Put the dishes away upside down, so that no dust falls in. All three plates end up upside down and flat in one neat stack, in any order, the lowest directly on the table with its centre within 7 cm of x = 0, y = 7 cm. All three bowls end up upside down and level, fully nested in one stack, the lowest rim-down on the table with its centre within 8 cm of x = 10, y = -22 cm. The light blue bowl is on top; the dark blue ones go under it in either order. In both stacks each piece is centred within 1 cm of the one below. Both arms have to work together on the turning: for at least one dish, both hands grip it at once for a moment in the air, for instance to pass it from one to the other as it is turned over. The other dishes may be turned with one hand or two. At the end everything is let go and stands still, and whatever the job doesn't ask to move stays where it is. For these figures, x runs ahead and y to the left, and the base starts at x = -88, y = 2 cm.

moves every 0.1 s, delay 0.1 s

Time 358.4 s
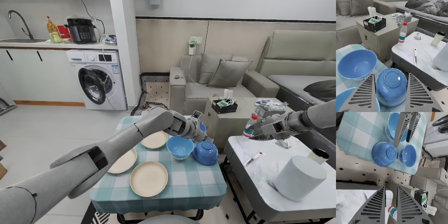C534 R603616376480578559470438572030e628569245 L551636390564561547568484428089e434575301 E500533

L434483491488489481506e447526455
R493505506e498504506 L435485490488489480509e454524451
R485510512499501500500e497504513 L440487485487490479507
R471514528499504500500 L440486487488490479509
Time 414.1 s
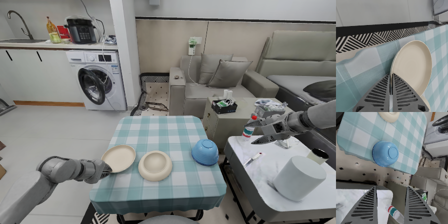C534 R603616376480578559470438572078e631562244 L427672362514580559523440576004e396587230 E500533

L505443498520502495497e491480454
L510442496523510504497
L522448494524518512497
L528461497521523520497
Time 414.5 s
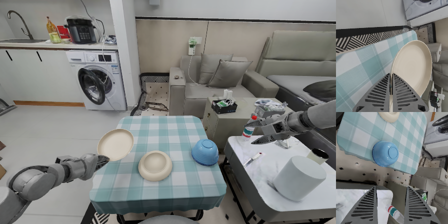C534 R603616376480578559470438572078e631562244 L430647364520556580534419548004e392580217 E500533

L529473498518524525497
L530478501517524528497
L530480502517524529497
L530481502518523529497e493491505
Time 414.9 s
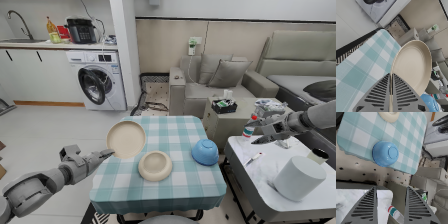C534 R603616376480578559470438572078e631562244 L440637364528544585574434510004e389573215 E500533

L530482502518521529497e495493506
L530483502518520529497
L529481504520519530497
L529483504521518530497
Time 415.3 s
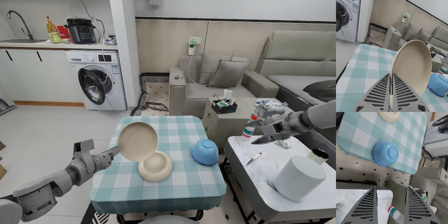C534 R603616376480578559470438572078e631562244 L448633366534536587592469477004e386569218 E500533

L529484504521517530497
L529486505521516530497
L527487507522515530497e497499521
L525487508524513531497e499503522
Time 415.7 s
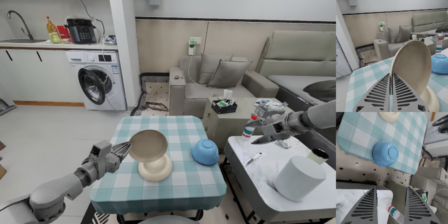C534 R603616375480578559470438572078e631562244 L459628368542526587583527451004e383566226 E500533

L524488509524512531497
L525489509524511531497
L524489510526510531497
L523491511526508531497
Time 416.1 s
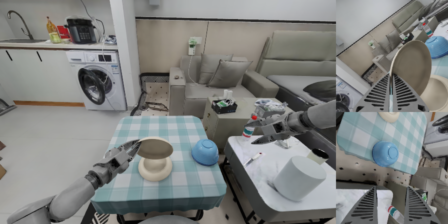C534 R603616375480578559470438572078e631562244 L470625370548516586551574457004e384569235 E500533

L522492513526506531497
L521492513526505530497
L520492513526505528497
L513493511519503521497
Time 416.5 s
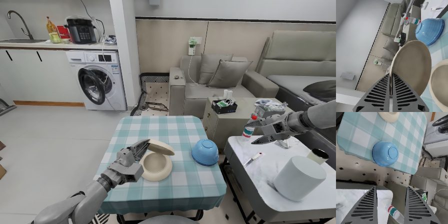C534 R603616376480578559470438572078e631562244 L479623373552507585509599486004e387575242 E500533

L507494510513501513497
L503497506506500506497
L500498504
L499498502
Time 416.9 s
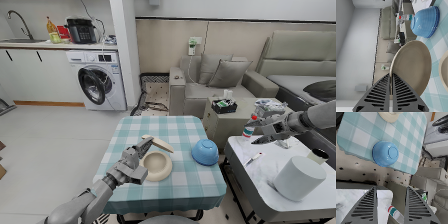C534 R603616376480578559470438572078e631562244 L481622375552504585498600497004e389578245 E500533

L500498501
L500498501
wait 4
L500509500
L499517500501501501497
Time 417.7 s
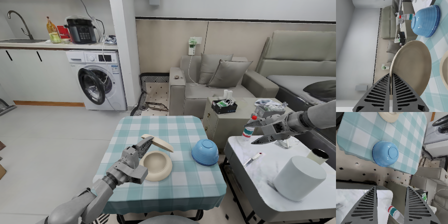C534 R603616376480578559470438572078e631562244 L481622376551504586497600497004e390579246 E500533

L499522499
L499521500
L497517492500500499514
L494513485500500499507
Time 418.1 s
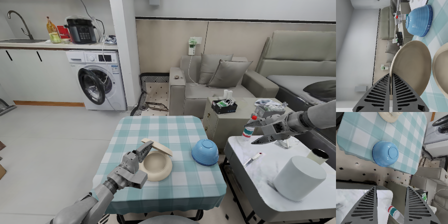C534 R603616376480578559470438572078e631562244 L480629375552503585497600498005e392582245 E500533

L490520476500500499513
L486527471500500500507
L486533471500501500511
L486536473499501500508
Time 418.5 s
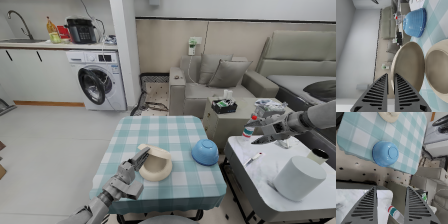C534 R603616376480578559470438572078e631562244 L475637366552501585497600500020e392583242 E500533

L488539478497500501509
L491540481496500501506
L493541484496500502507
L494541487495500502505
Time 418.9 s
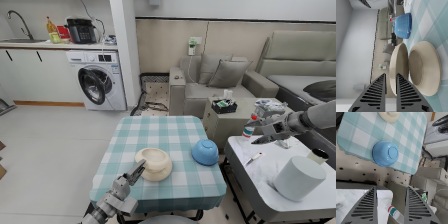C534 R603616376480578559470438572078e631562244 L471653358552506585495600496029e394585241 E500533

L496537491493500503507
L497534494491500505506
L498530496489500506508
L499525498489500507505
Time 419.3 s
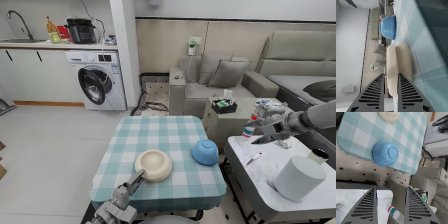C534 R603616376480578559470438572078e631562244 L470667356551520584489598484037e394586241 E500533

L497517496491500505505
L494513492493500504500
L491507488496500502500
L490502485
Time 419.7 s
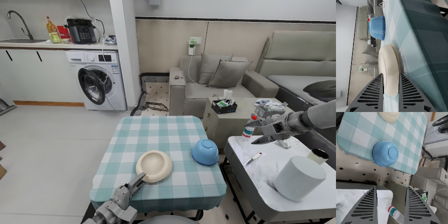C534 R603616376480578559470438572078e631562244 L469673353550531581483595475041e392583241 E500533

L497499497
L505497511
L509493519
L511491521
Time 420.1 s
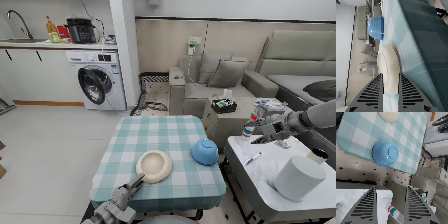C534 R603616376480578559470438572078e631562244 L470672355550531581483595474041e392582241 E500533

L509492518
L508492516
L505495509
L502498504
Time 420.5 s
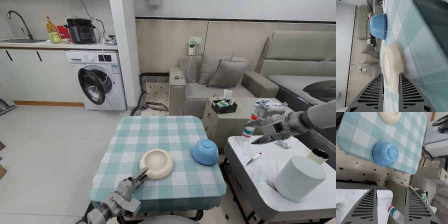C534 R603616376480578559470438572078e631562244 L473669361550531581483595474041e393584243 E500533

L500500500
hold
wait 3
L496491494
L493481489
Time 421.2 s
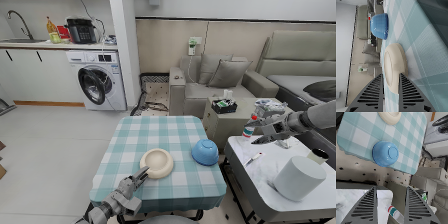C534 R603616376480578559470438572078e631562244 L473667361550530581483595475041e391580242 E500533

L486465476499500500522
L481452466499500500522
L486463467498501501529
L492480472498501501520
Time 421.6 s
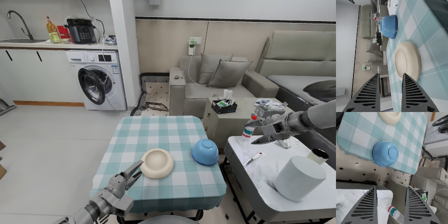C534 R603616376480578559470438572078e631562244 L467649352550530581483595475069e384568239 E500533

L496491485499500500511e494483496
L499500492e499496495
L501504495
L502502498
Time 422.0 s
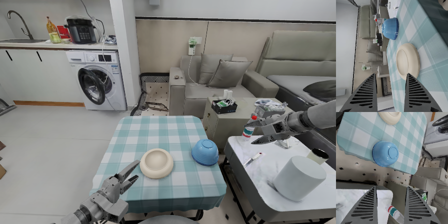C534 R603616376480578559470438572078e631562244 L465647349549531582483595474079e381561239 E500533

L502501498
hold
hold
hold
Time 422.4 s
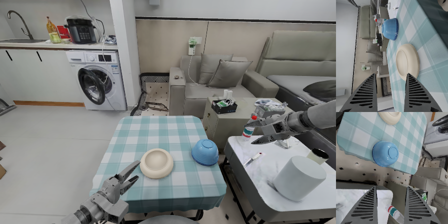C534 R603616376480578559470438572078e631562244 L465647349549531581483595474079e381561238 E500533

hold
hold
hold
hold
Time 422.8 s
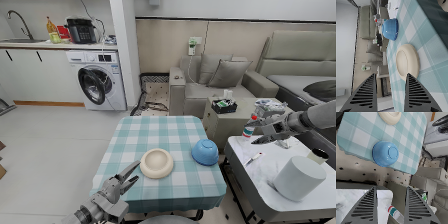C534 R603616376480578559470438572078e631562244 L466647349549531581483595474079e381561238 E500533

hold
hold
hold
hold
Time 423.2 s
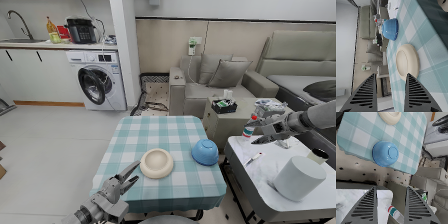C534 R603616376480578559470438572078e631562244 L466647349549531581483595474079e381561238 E500533

done
